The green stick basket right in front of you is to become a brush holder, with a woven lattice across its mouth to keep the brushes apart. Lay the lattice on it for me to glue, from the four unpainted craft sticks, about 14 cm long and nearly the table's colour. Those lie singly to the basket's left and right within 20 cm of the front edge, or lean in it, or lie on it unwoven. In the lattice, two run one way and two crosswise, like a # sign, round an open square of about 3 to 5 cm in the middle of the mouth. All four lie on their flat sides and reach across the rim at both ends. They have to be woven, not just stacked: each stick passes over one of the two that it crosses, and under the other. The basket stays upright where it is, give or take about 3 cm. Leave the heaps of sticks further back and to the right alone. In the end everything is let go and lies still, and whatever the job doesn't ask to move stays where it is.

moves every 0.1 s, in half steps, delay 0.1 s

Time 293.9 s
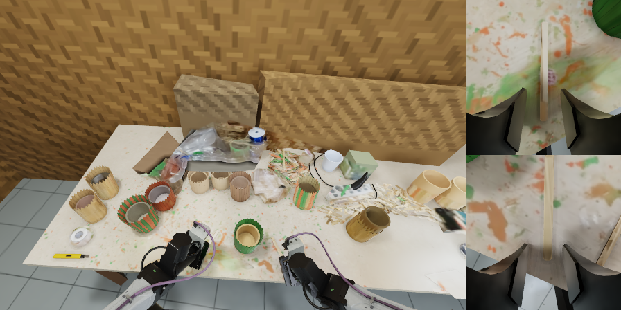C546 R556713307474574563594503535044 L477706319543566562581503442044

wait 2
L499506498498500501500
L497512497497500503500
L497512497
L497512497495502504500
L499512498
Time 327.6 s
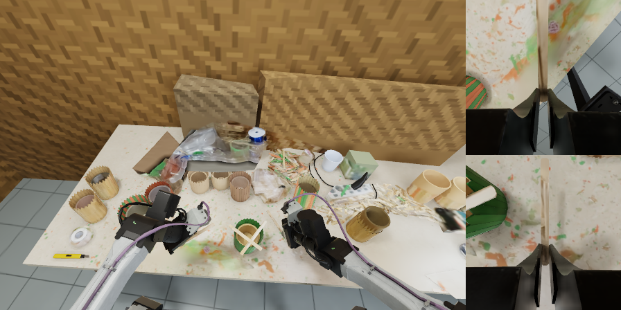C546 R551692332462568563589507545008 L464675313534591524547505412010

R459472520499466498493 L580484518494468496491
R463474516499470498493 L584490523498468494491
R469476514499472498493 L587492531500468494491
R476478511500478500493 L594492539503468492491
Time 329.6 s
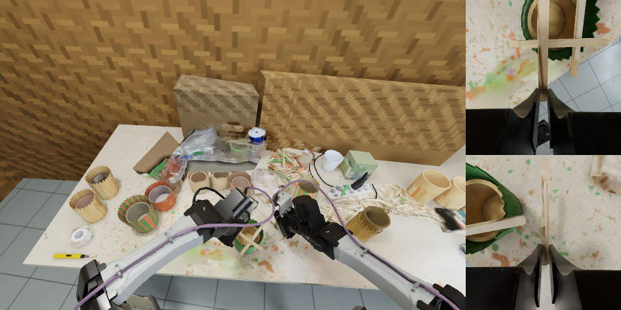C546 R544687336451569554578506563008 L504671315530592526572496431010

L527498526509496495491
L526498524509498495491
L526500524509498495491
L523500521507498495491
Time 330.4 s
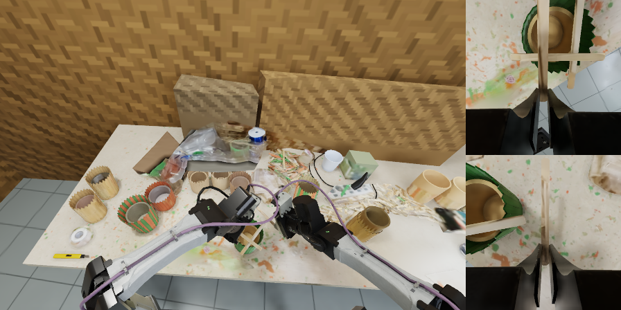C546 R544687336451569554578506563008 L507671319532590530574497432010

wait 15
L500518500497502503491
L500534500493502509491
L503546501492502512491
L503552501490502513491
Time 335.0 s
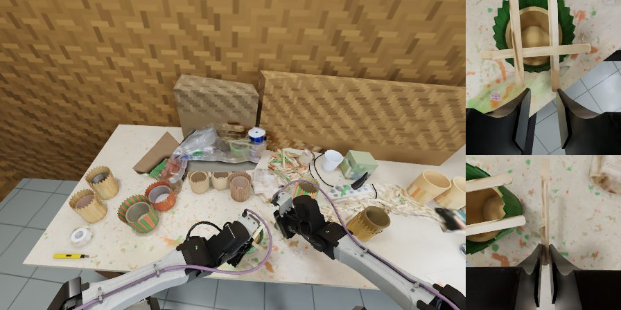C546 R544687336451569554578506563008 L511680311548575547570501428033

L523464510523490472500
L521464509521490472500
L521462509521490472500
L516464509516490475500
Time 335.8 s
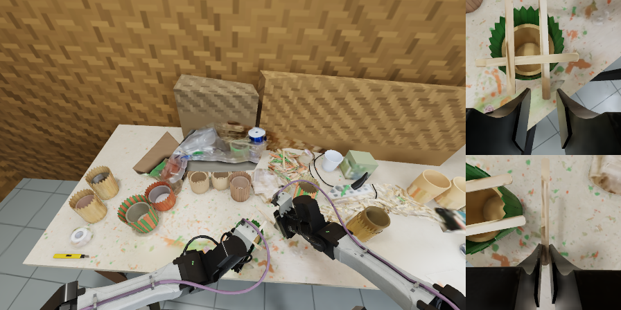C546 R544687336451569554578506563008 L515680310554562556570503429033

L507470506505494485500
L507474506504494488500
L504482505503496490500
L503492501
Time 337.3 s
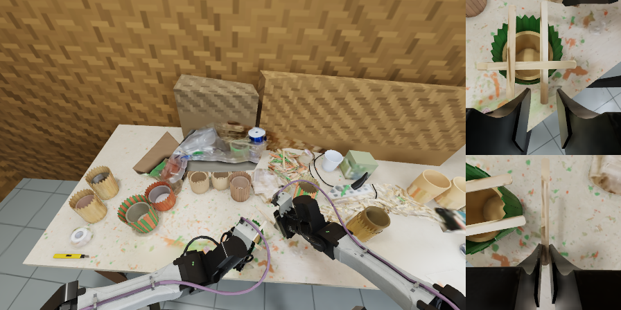C546 R544687336451569554578506563008 L516679311555559559573500432033

L502534499494500513500
L500536500494500513500
L500532500494500511500
L500524500495500510500
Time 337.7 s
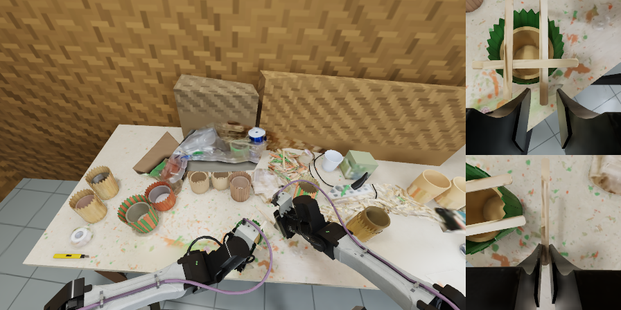C546 R544687336451569554578506563008 L516682311553562558573502432033

L500520500497500508500
L500518500497500508500
L500518500497500508500
L500518500497500508500
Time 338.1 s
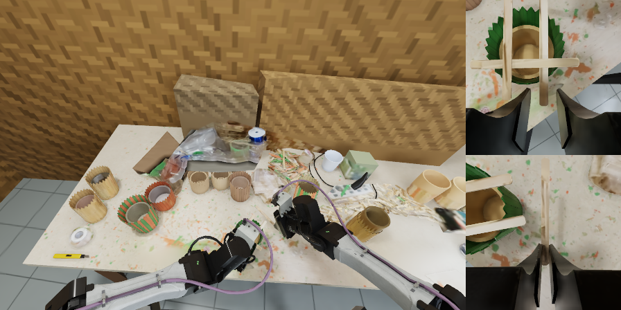C546 R544687336451569554578506563008 L516682311552563558573502432033

L500514500498500505500
L499506498499500503468
L499500498499500503468
L497500499499500503483
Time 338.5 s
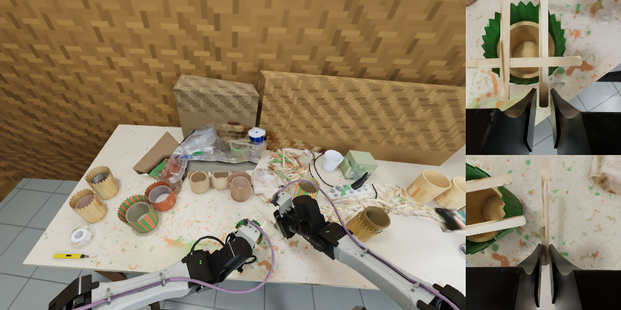C546 R544687336451569554578506563008 L516684311551564557573503432014

L498500501499500503491
L498500501499500503491
L498500501499500503491
hold
hold
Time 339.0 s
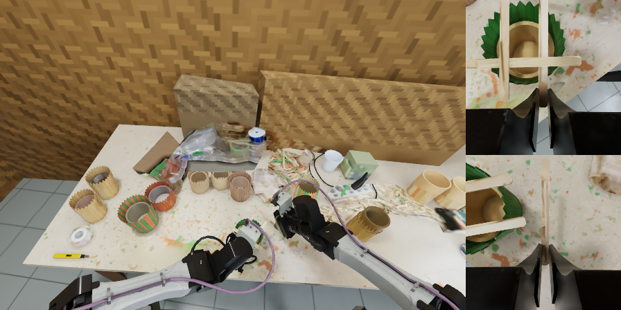C546 R544687336451569554578506563008 L516684311551565557573503432010

hold
hold
R497494497501498502493 L497498499500500500491
R492488495503498501493 L497496499
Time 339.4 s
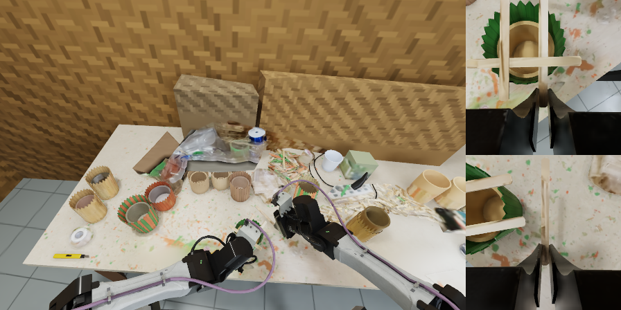C546 R544687336451569554578506563008 L516684311551565557573503432010

R491484493505496502493 L499494498501500497491
R488480492505496502493 L499494498
R487474490506494504493 L497490499
R482468488508494505493 L497486499502500495491
R482468488508494505493 L497486499
R485468489508494505493 L497486499
R491472493506496504493 L497486499
R491476493506496504493 L497486499
R492476495506496504493 L499486498
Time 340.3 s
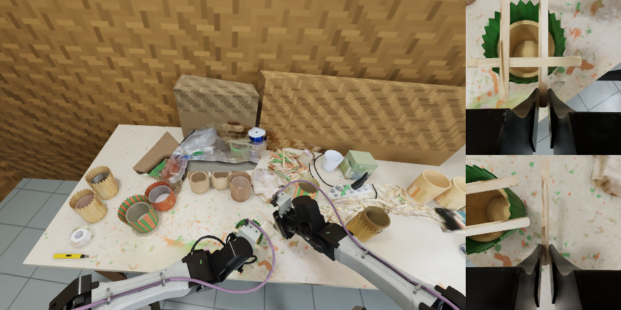C546 R543686335450568554577506564008 L516684311551565557573503432010

R493478492505496502493 L500490500
R493480492505496502493
R493486494
R499496496
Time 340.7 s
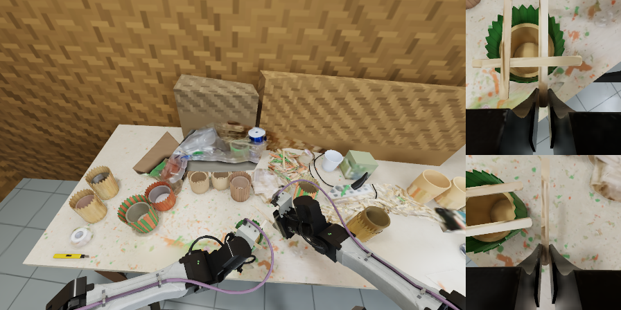C546 R542683335448566555576506565008 L516682311552564557573502432010

hold
R501504497
R501504497
R501504497
R501504497
R501504497
R501504497
R501504497
R501504497
R501504497
hold
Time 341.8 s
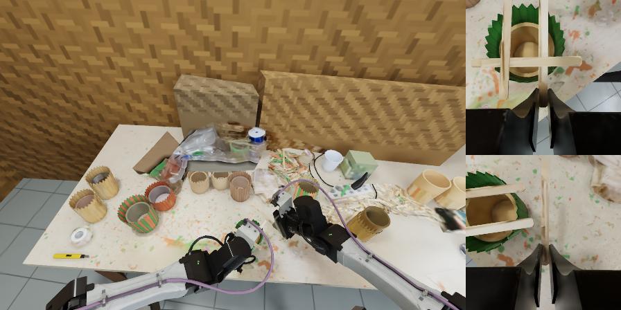C546 R542682335448565555576505565008 L516683311552564557573503432010

hold
hold
hold
hold
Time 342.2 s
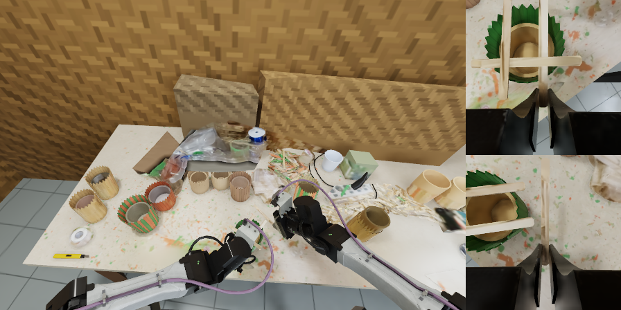C546 R542682335448565555576505565008 L516683311552563557573502432010

hold
R491500493500496500493
R481500484500494500493
R472498479501490502493
R472496477501490502493
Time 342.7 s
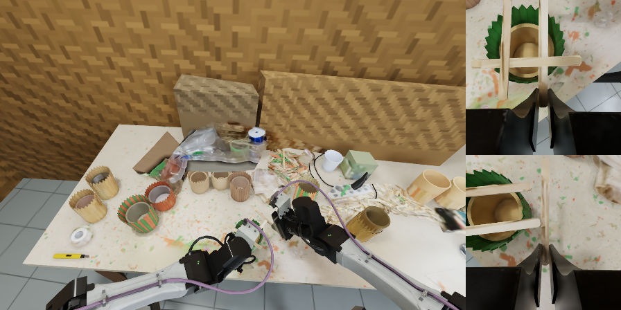C546 R540682333447565553574505567008 L516683311552563557573502432010

R474494478501490502493
R474492478501490502493
R476490477501490504493
R479490478501492504493
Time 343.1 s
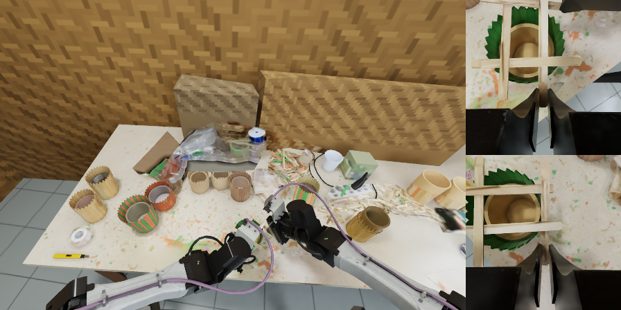C546 R536682330443566550569505572008 L516683311552563557573502432010

R483490483501494504493
R485492484501494504493
R487494488
R487494488501496502493
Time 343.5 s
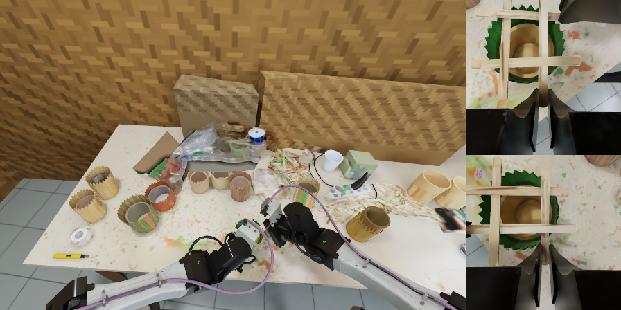C546 R533682327441565548566505575008 L516683311552563557573502432010

R489494487501496502493
R493498494 L500504500
R497502499498500501493 L500508500499500503491
R500502500 L502508499
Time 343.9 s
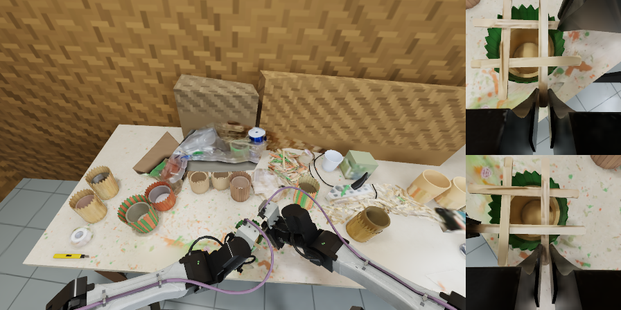C546 R531682325440565546564505577008 L516683311552563557573502432010

L502506499
L503504501
L502506499
L502504499
L502506499
L503506501
L503504501
L503504501
L502502499
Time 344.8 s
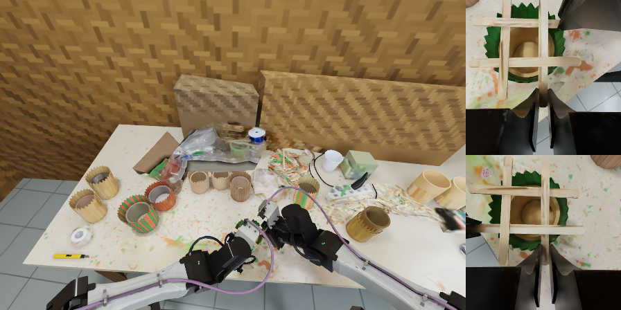C546 R531682325440565546564505577008 L516683311552564557573503432010

hold
hold
hold
R499498503501500502515 L500500500500500500524
R499498503501500502515 L500500500500500500524
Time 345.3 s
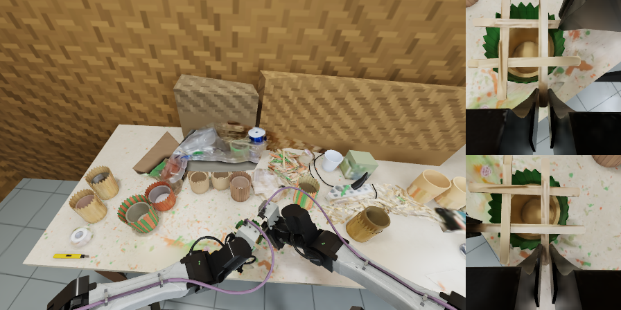C546 R531682325440565546564505577009 L516684311551564557573503431012

R498498501501500502512 L500498500500500500520
hold
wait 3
R501480502506500504506 L498478501502500495500
R502462499512500508506 L496460500506500489500
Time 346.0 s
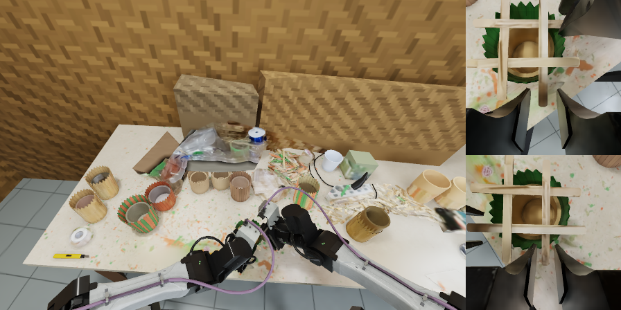C546 R531682325439565546564506577023 L516684311551564557573503432033

R512440491516500513509 L488440492508500482500
R519424484519500516506 L481420484512500476500
R531432475518500514500 L472424472510500477500
R541456467513500510500 L464446462509500484500
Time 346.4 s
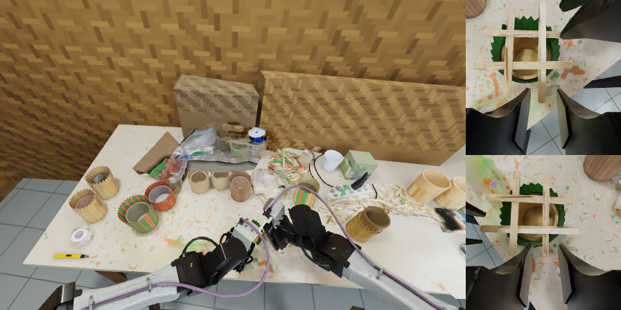C546 R531672324435556551563504577033 L516675310558556559573499431033

R543486468 L461476466503498492500
R540506470499500498500 L461496470502498499500
R528522478495500493500 L468512484
R521532481495500491500 L476516492498496507500
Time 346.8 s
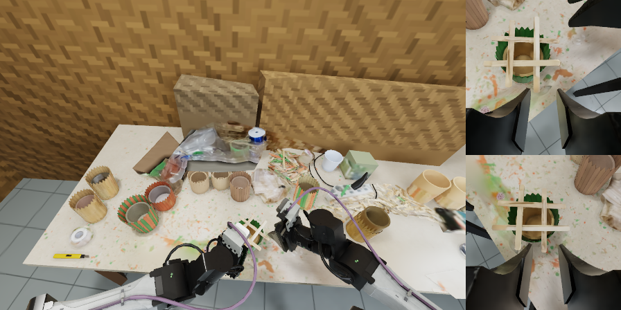C546 R535663321431547555563503577033 L513666305563548561571495430033

R516532487494500490500 L480520497498498507500
R515532488495500491500 L483518496498498505500
R515528490495500491500 L486516497
R515528490495500491500 L486516497
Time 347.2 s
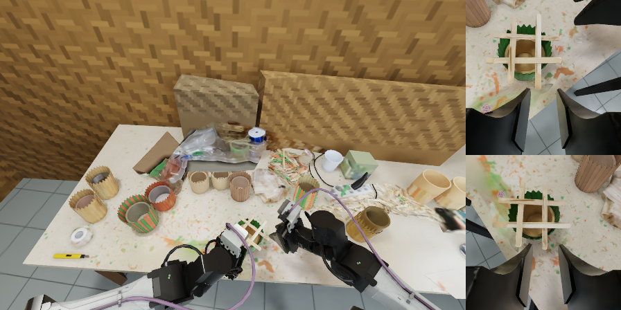C546 R536664320431548555563503577033 L512667304562549561572495431033

R512522491495500493500 L486512497
R509514496 L491506499
R506506500 L496500500
R504502500
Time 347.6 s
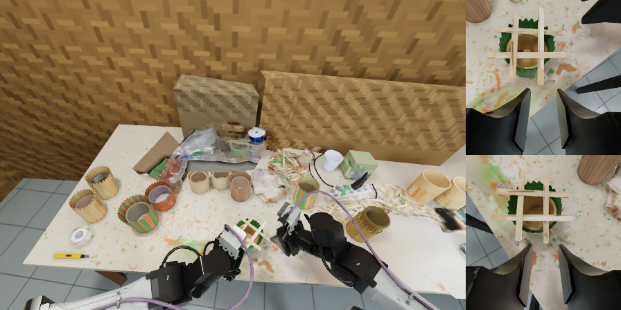C546 R537667319433551553564504577033 L511668304561550561572496431033

hold
hold
hold
hold
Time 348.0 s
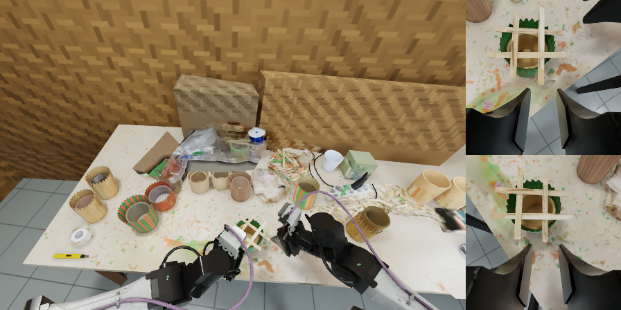C546 R538667319433551554564503577033 L510668304561550561572496431033

hold
hold
hold
hold
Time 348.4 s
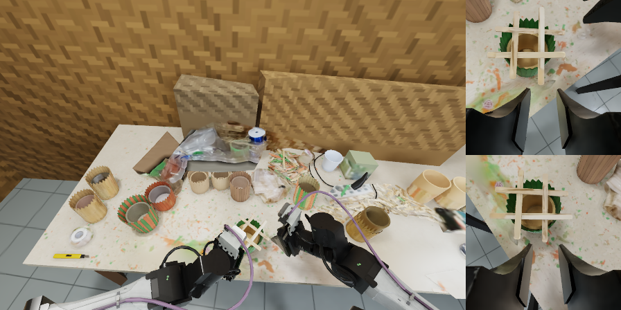C546 R538667319433551554564503577033 L510668304561550561572496431033

hold
hold
hold
hold
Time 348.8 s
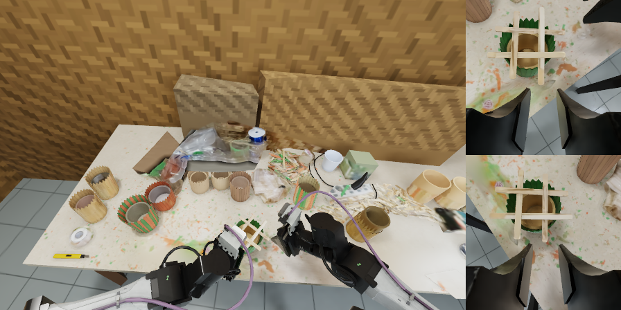C546 R538667319433551553564503577033 L510668304561550561572496431033

hold
hold
hold
hold
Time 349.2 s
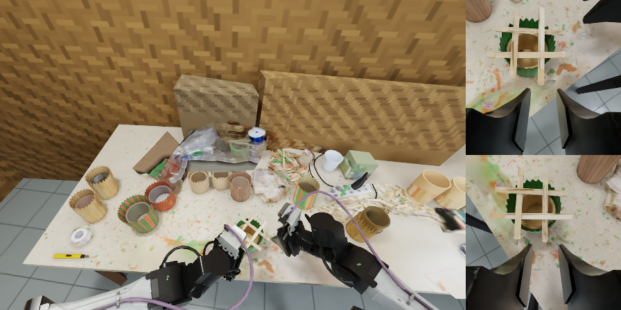C546 R538667319433551553564503577033 L510668304561550561572496431033

done
